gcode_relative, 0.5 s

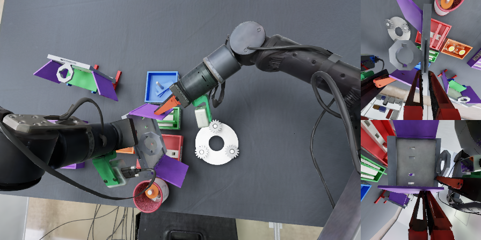R 382 -75 243, -50 83 -25, -41 4 91, 0. L 326 -16 265, 15 -10 -98, -21 97 -13, 12. Camera 297 -210 676, 13 19 -97, 1 -98 -19

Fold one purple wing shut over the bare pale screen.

T1 G91 G1 X-36.3 Y34.7 Z-18.3
T2 G91 G1 X0.0 Y0.0 Z0.0 A0.0 B0.0 C0.0 S0.0
